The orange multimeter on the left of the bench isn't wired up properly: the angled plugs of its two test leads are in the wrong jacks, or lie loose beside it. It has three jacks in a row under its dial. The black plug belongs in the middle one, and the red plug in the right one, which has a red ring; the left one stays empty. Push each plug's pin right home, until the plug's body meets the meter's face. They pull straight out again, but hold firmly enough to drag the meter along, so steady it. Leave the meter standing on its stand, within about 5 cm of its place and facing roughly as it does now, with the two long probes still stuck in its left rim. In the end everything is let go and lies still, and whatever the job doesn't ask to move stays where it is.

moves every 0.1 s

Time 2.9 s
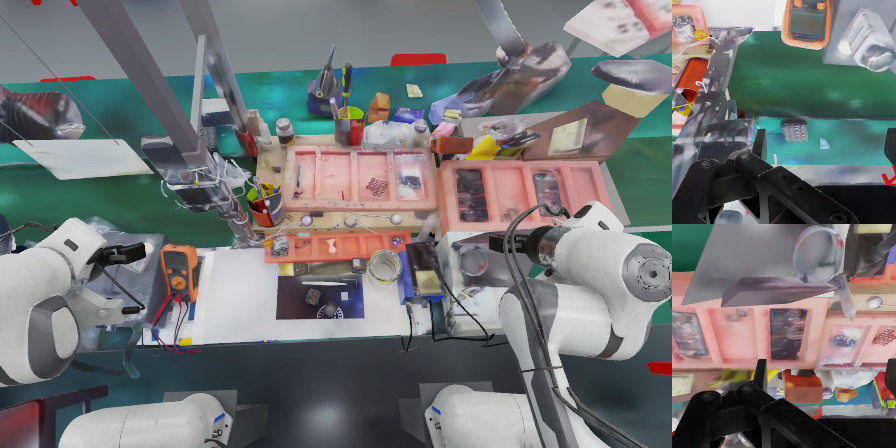C566 R594691325498588547400499497087e582646175 L390686317497586551400501494087e411648166

R485501500501496497460 L500506501497496498460
R470503501502491494460 L500512501495491497460
R457504501503487492460 L500518502492487495460
R465502500503490493460 L500516503493489496460
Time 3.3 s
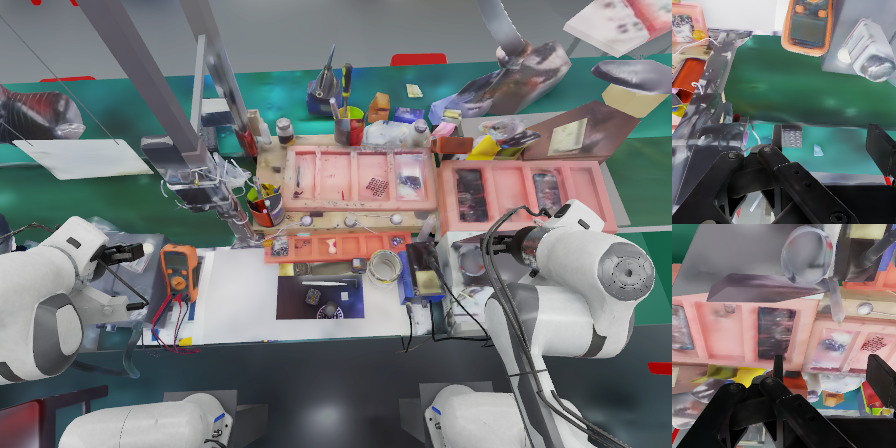C566 R587692325499589546401504489060e584646175 L390689317496587548401503487060e412647168

R464502500504489493460 L500517504492488496460
R462501500505489492465 L501517504491486495460
R456502501506487491475 L501518504490484494460
R466501500505490493485 L501513504492488495464
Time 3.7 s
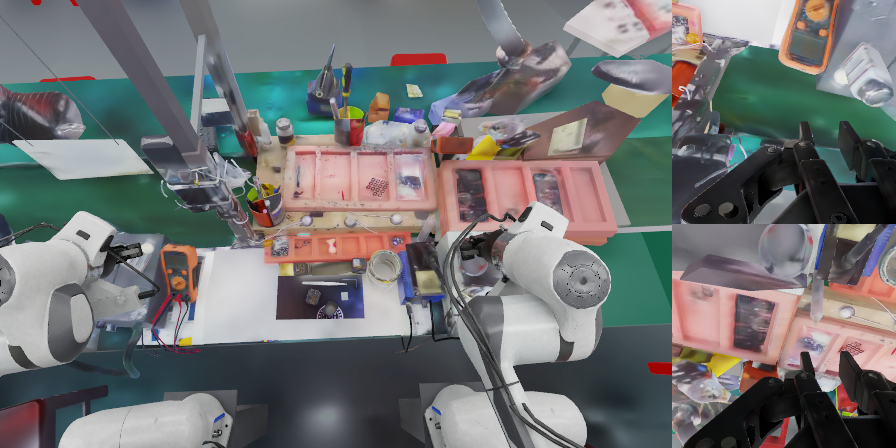C566 R575693325500587549403513478023e587647174 L390695317494591542403505475021e415643172

R465502500505490494495 L501512505492488495474
R462502500505489493500 L501512505491487494484
R455502501505487492500 L502514505490485494494
R465502500504490494500 L502509505492488495500
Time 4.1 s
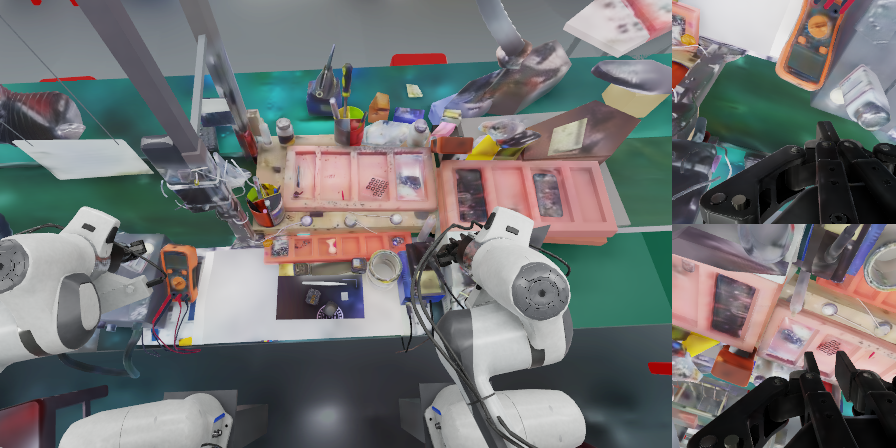C566 R564693324501585552408521467020e589648174 L389700317494594535407508464000e416639176

R464502501504490494500 L502510506491487495500
R462502503504489494500 L502511506491486494500
R455503504504488492500 L502514506490484494500
R464503503503490494500 L502510506492488495500
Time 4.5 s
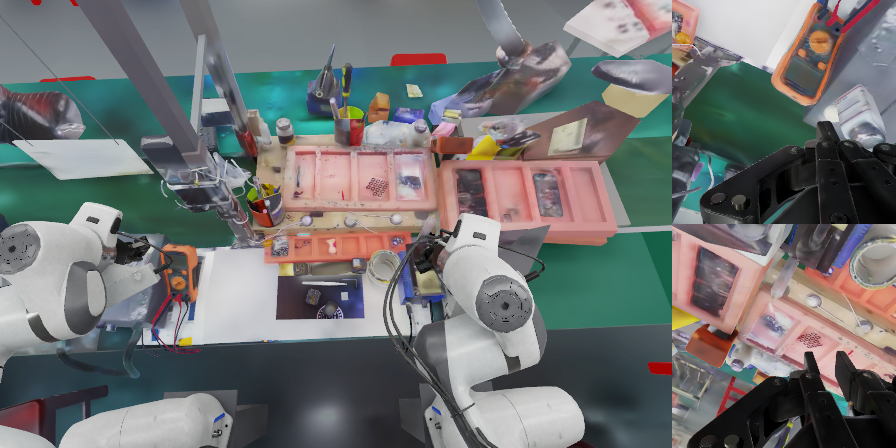C566 R553694323501584555414529458020e592647175 L389704318495596528412509452000e418634182

R463504503503490493500 L502510506491488495500
R460503504503489493500 L502511506491487494500
R454503504504487491500 L502513506490485493500
R464501504503490493500 L502509506492488495500
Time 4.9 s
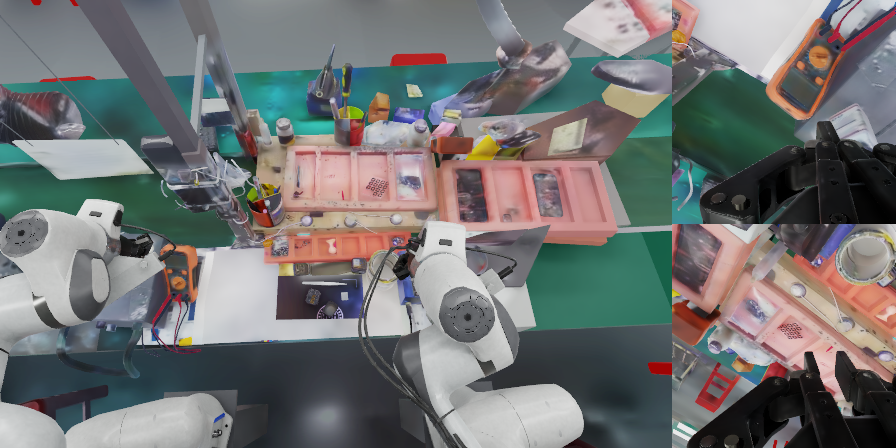C566 R542696323500582557422536449020e592644177 L389709318497598520419509442000e418631188

R463501504503490493500 L502511507491488495500
R460501505503489492500 L503512507491486494500
R453502504503487491500 L503514507490484494500
R449505503504486490500 L503516508489483493500
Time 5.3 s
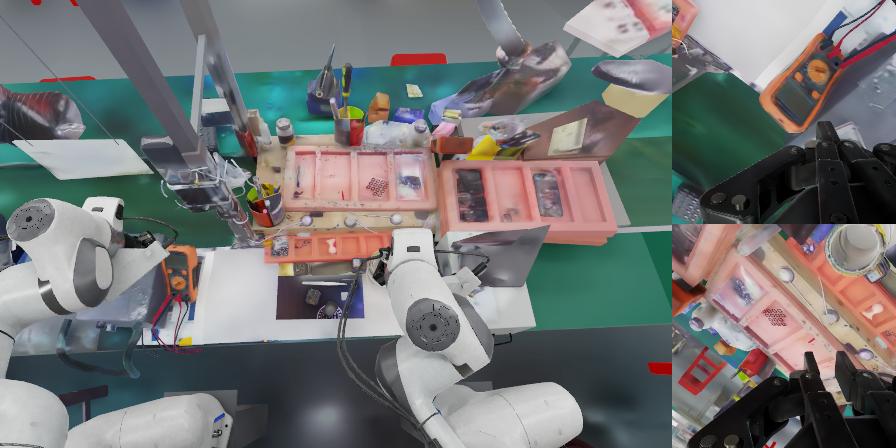C566 R531698322500580560431543442020e591641181 L389714318499599513427508432000e418627195

R447506503504485490500 L503517508489483493500
R447507503504485490500 L503517509489483493500
R447508502503485492500 L503517509489484493500
R446509501502485495500 L503516509489484493500
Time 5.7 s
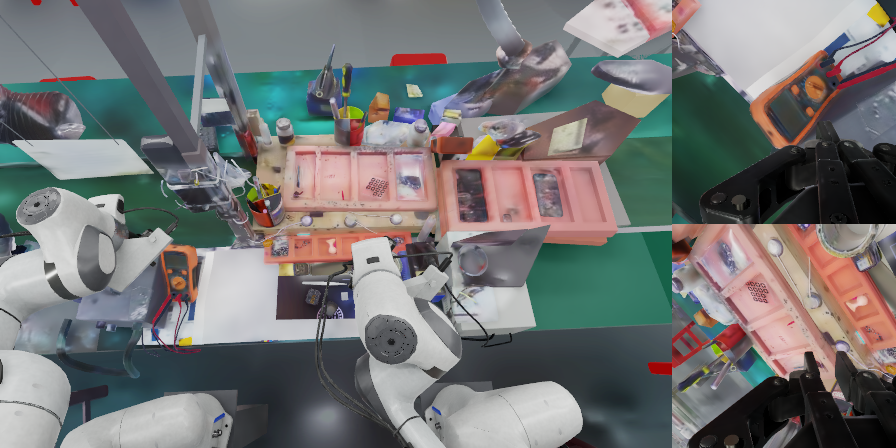C566 R517701321498578563445551434020e588636186 L389720319504600504439506421000e417624204

R446509501502485497500 L503516509489484493500
R459506501502488499500 L503510509491487495500
R459507500502488500500 L503512509493490496500
R457508499502487500500 L503513510494491496500
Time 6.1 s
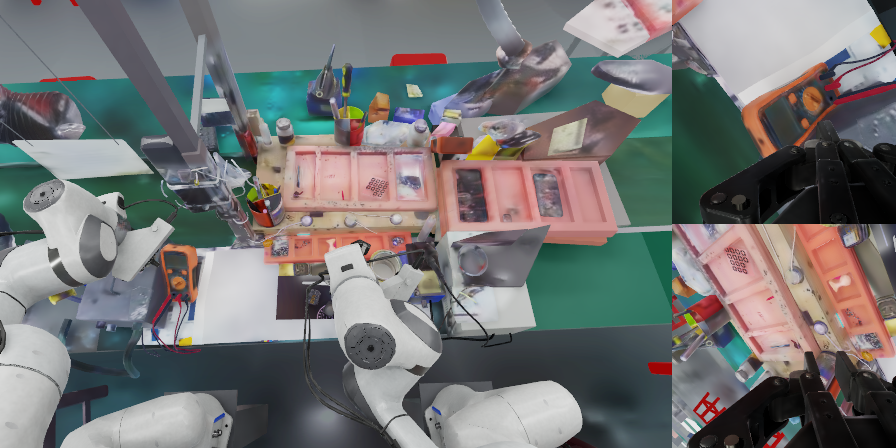C566 R505704319491577563454553429020e586632192 L389725320508600497449502414000e415621212

R452510498502485500500 L503516509494491496500
R461508499501488500500 L503513509496493497500
R460510498501488501500 L502515511497494497500
R457511498501487501500 L502517513498495498500
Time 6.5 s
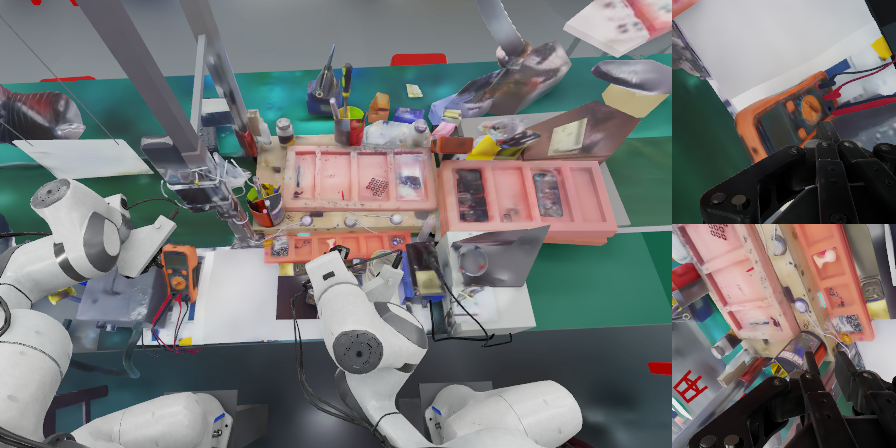C566 R494708317482576562462553424020e583629197 L390730320511599493454499411000e413620218

R452513496502484501500 L502520514498495498500
R461510498502487500500 L502516513499495499500
R461511499502488500500 L502518513499495498500
R459511500502487500500 L501519514499495498500
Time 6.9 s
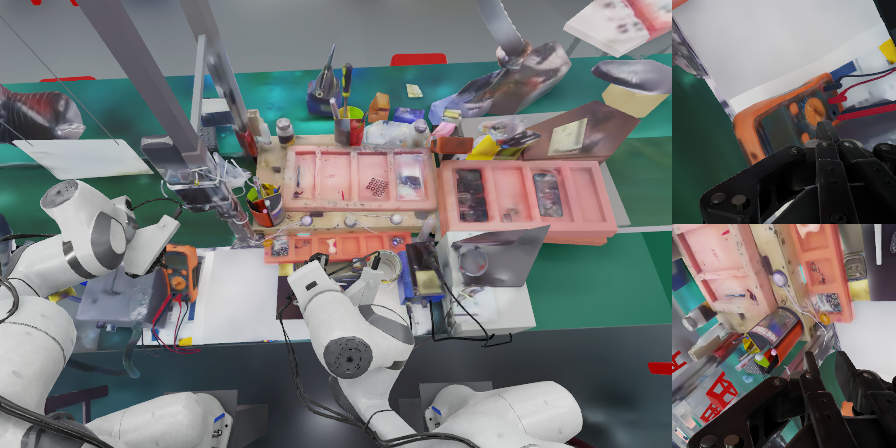C566 R483712314474575560472554421020e579626203 L390736321513599492457498410000e411620223

R454513499502485501500 L501521514499495498500
R462510500502488501500 L501517512499496499500
R461512500501488501500 L501516512499496499500
R458512499502487501500 L502514511499497499500
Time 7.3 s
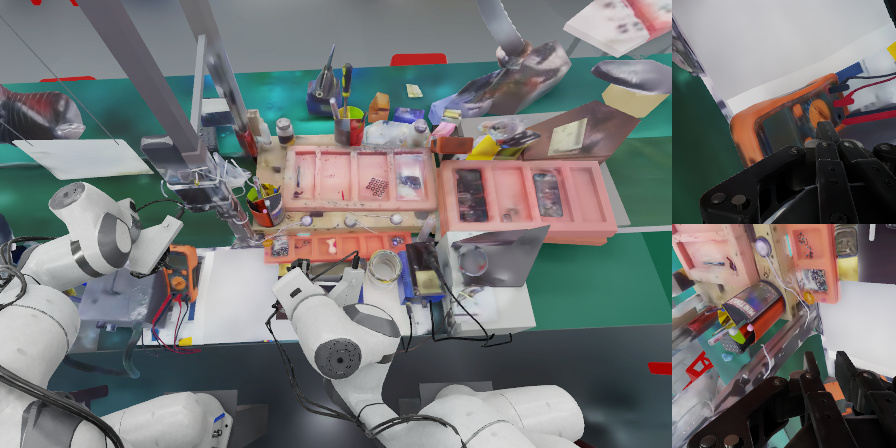C566 R472717312466574558482555418020e573624209 L390742323514599490459497409000e410619228

R453514497502486502500 L502513512500497499500
R461511499501489502500 L502509511
R460511498501489502500 L502509511
R457511498501488503500 L502509510
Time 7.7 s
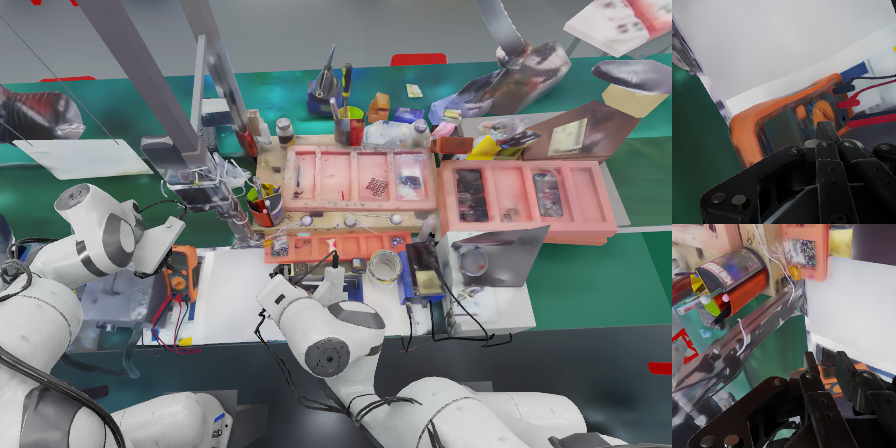C566 R462722309459573554493556418020e565624216 L389745323514598490459496409000e409619231

R452513496501487503500 L502510510
R461509497500490503500 L502508509
R460509497500489503500 L502509509
R457508496501488503500 L502510508
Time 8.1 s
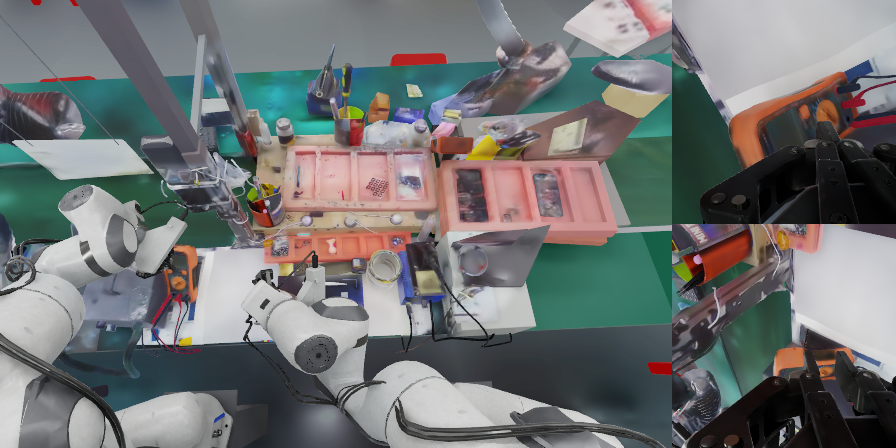C566 R451727307452573549502557418020e557625222 L389748324514598490460496409000e408620234

R452511495502486503500 L502512508
R462507498502489503500 L502510508
R462508499502488502500 L502507507
R460509499503487502500 L503503506
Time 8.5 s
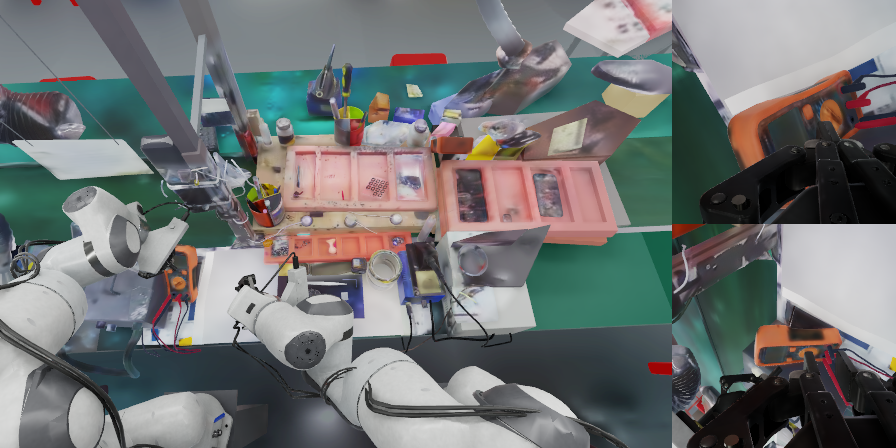C566 R440732304445572543509557418020e549627228 L389751325514598490460496409000e407620236

R454512497503485502500 L503501506
R463508500503488502500 L503499506
R462512502504488501500 L502500505
R459515503504487501500 L501500504
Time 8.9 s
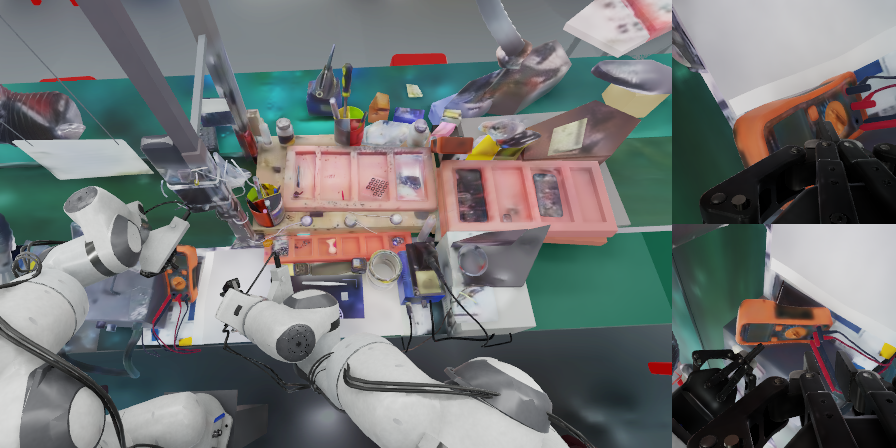C566 R430735301439571536518557420020e542630234 L390751326514599491460497408000e407620236

R453520502504485501500 L500500502
R461517504504489502500
R460520506503491502500
R456524504502492502500
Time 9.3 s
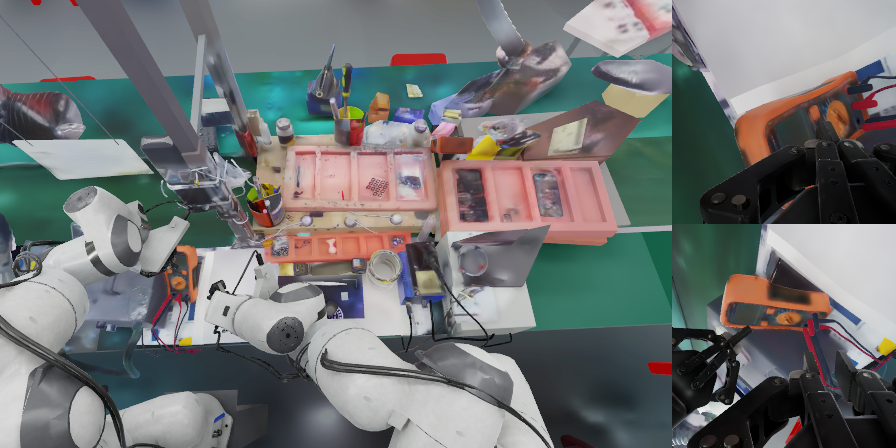C566 R421740300436570531527559424020e535635239 L390751326515599491461497408000e407620236

R450527502502492502500
R458522504501494502500
R457523506501494503500
R456525506500493503500
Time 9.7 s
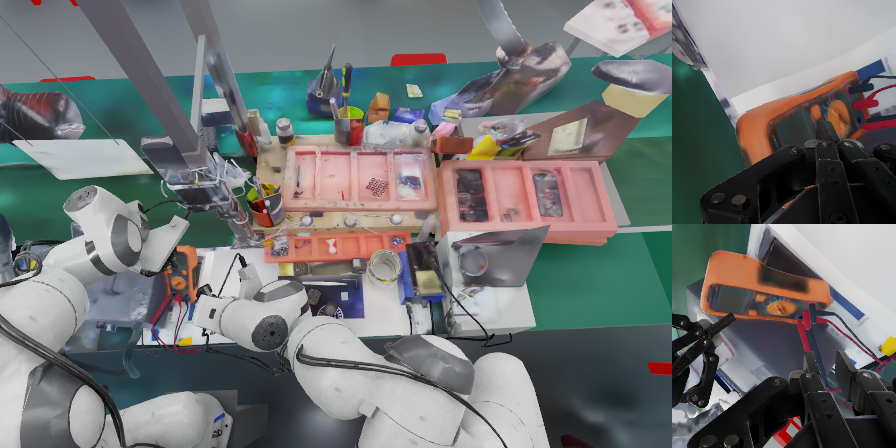C566 R411747300434569528532560427020e526643243 L390751326515599491461497408000e407620237

R454526506500493503500
R460522507500494503500
R462520507500495503500
R466517505500495503500
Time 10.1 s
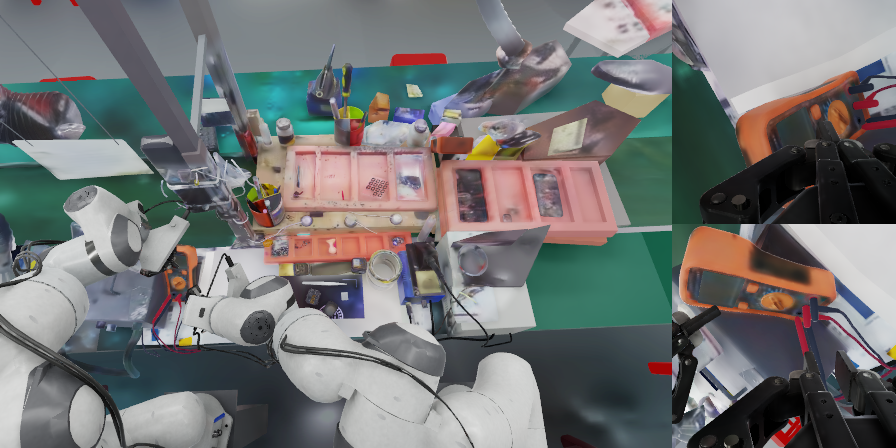C566 R402754300432569525536561429020e520650248 L390751326515599491461497408000e407620237

R468514504500495503500
R471512504500496503500
R475510505499497503500
R478508505499497503500
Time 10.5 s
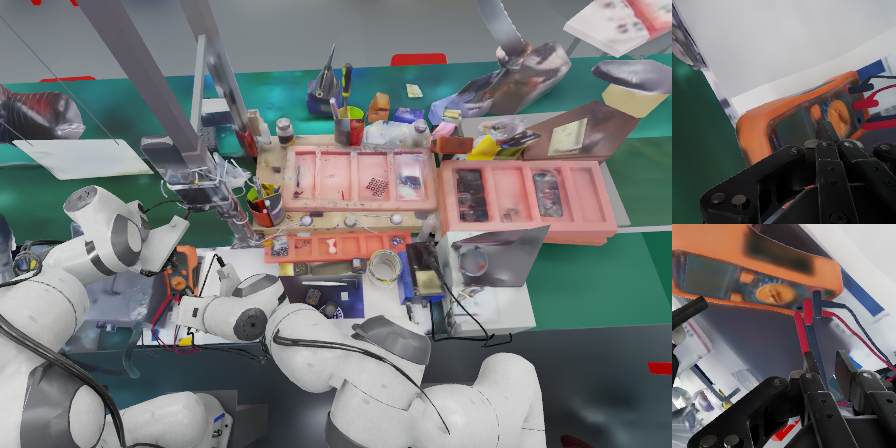C566 R397758300431568523538561430020e517656251 L390751326515599491461497408000e407620237

R481507504499497502500e488522508
R482505505e488521505
R482504505
R481504504500498503500
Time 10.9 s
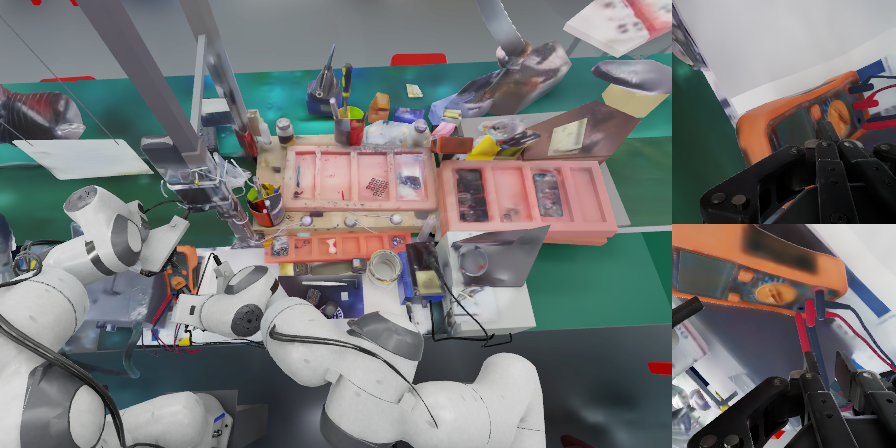C566 R394760301431569522539561431020e515659253 L390751326515599491461497408000e407620237

R484504501500498502500
R487504500
R490502501
R492499502
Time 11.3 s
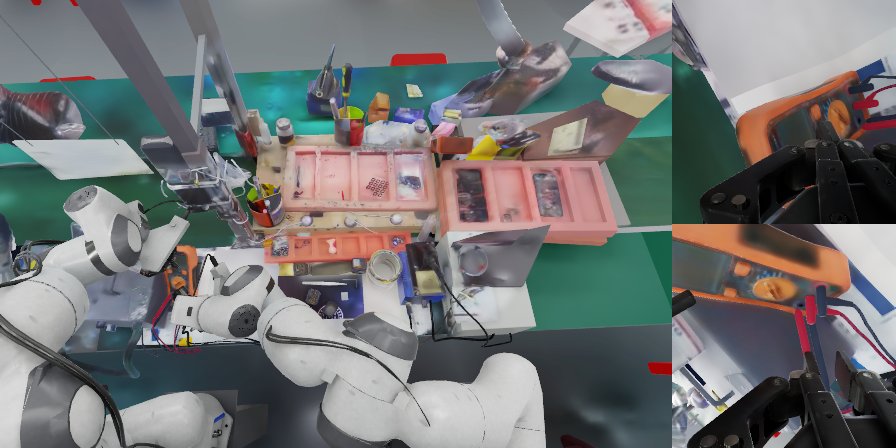C566 R392761301430568521539561431020e514662253 L390751326515599491461497408000e407620237

R493499503
R494499503
R495499503
R496500501
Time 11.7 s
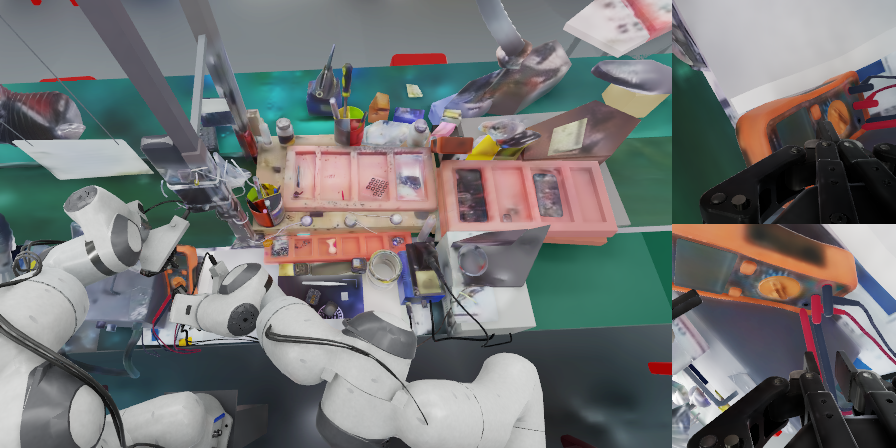C566 R391761301430568521539562431020e513662254 L390751326515599491461497408000e407620237

R497500499
R499500498
hold
hold
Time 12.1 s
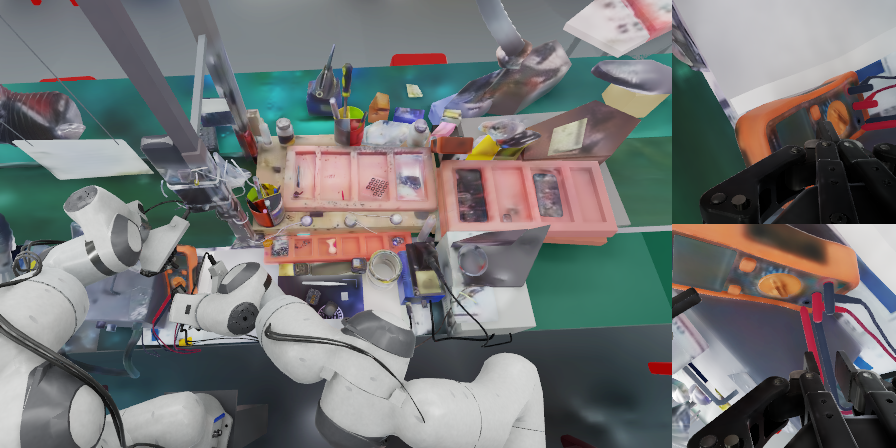C566 R390761301429567520539561431020e513663254 L390751326515598491461497408000e407620237

hold
hold
L501508502499496500500
L502516503499493500500
L502520503499493500500
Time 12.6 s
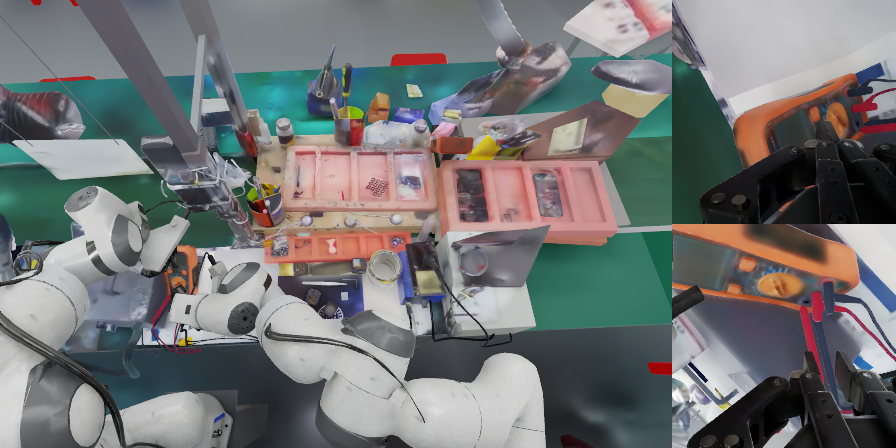C566 R390761301429567520539561431020e513663254 L390752326515598490464496407000e407620238

L502522504500495500500
L502523504501497500500
L501521504
L501522503
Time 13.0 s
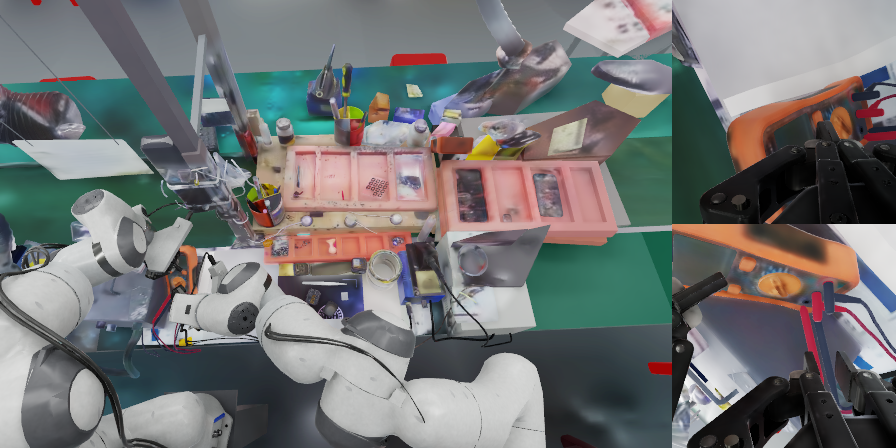C566 R390761301429567520539561431020e513663254 L390756326515598489466495406000e406620241

L502521503
L502522503
L502521502
L502522500
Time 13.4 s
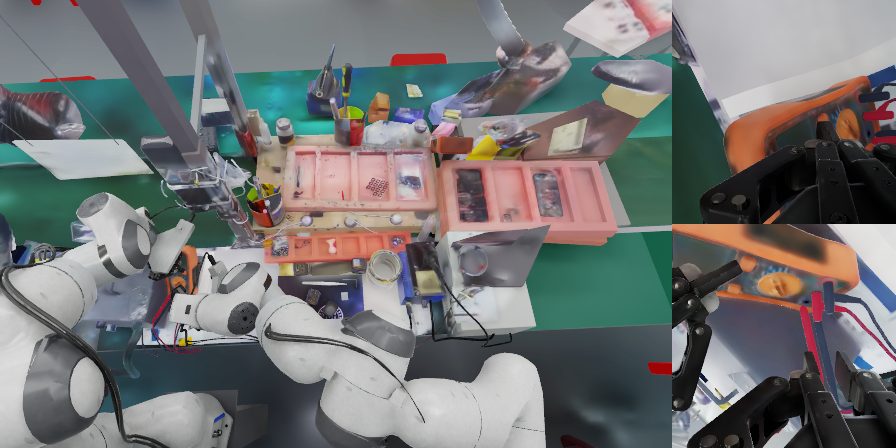C566 R390761301429567520539561431020e513663254 L390760326516598489467495406000e405621244

L502523500
L502526499
L502525499
L502524499
L502523500
L502522500
L502522500
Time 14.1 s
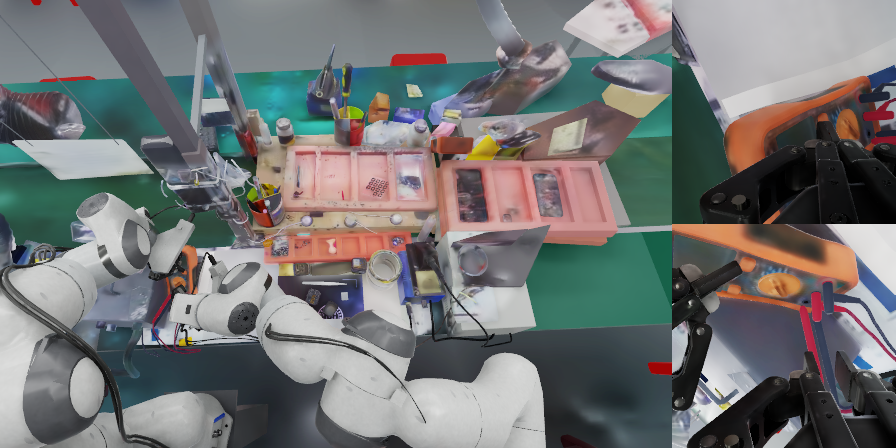C566 R390761301429568520539561431020e513663254 L390760326516598489467495406000e405621244

L502521500
L502521500
L502520500
L502519500
L502519500
L502519500
L502518500
L502518500
L502518500
L502517500
L502517500
R494510505501503503500 L502517500
R490517509501505505500 L502517500
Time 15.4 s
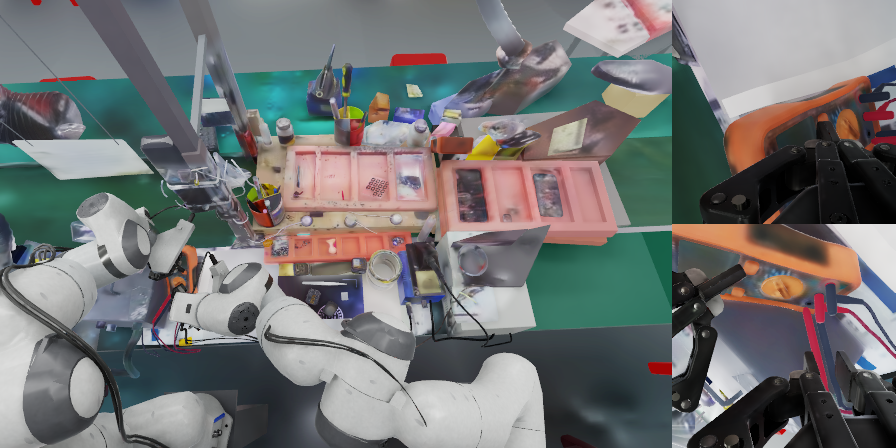C566 R390760303429566522536562430020e512664253 L390760326516598489467495406000e405621244

R489520507501504504500 L502517501
R487526504501503504500 L502517501
R487524505501502504500 L502516501
R486519508502502504500 L502516501
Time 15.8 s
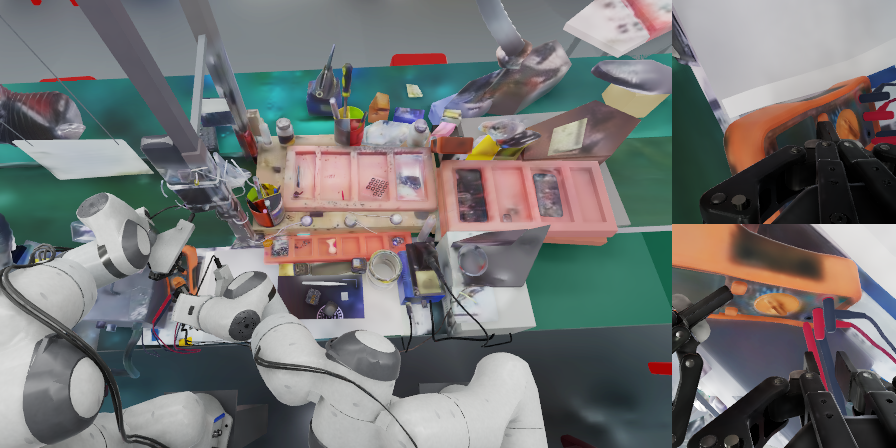C566 R389766304428564527529563428020e508670247 L390760326516598489467495406000e405621244

R486516507502501504500 L502516501
R485513505502499503500 L502516501
R485512504502498502500 L502516501
R486510503501497502500 L502516501
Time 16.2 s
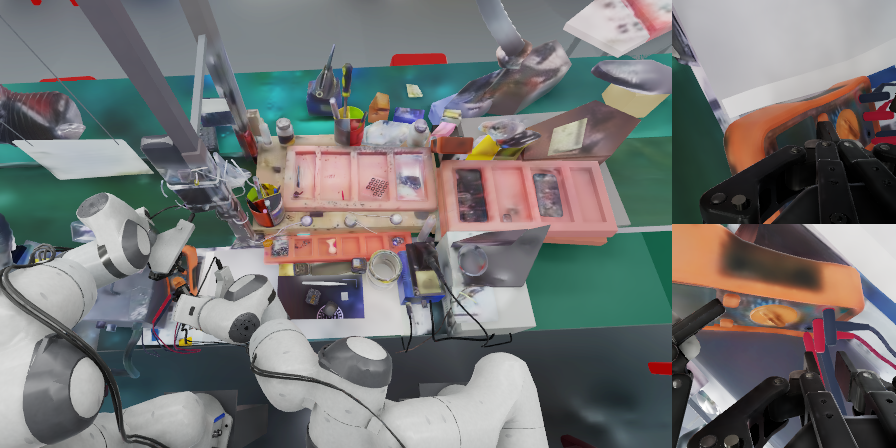C566 R387769305428563529527564428020e506674245 L390760326516598489467495406000e405621244

R486510505501497502500 L502516501
R486510506 L502516501
R486510506 L502516501
R488510504 L502516501
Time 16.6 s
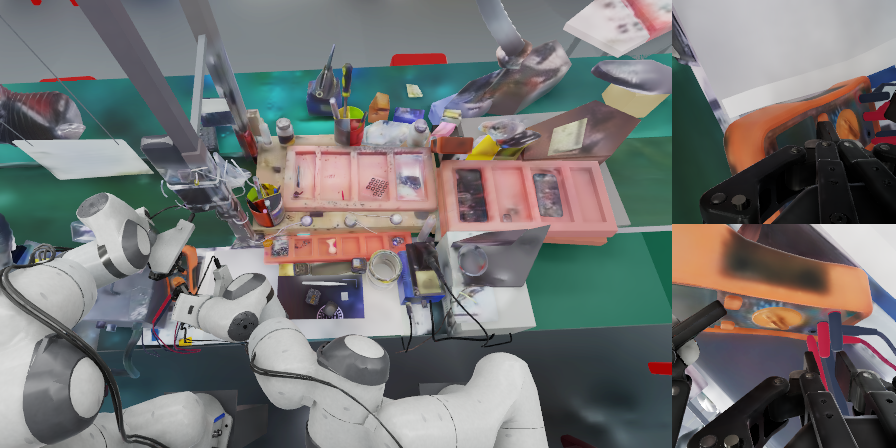C566 R386770307427562529527565429020e506676246 L390760326516598489467495406000e405621244

R489509502 L502516501
R490508500 L502516501
R491506500 L502516501
R492506500 L502516501
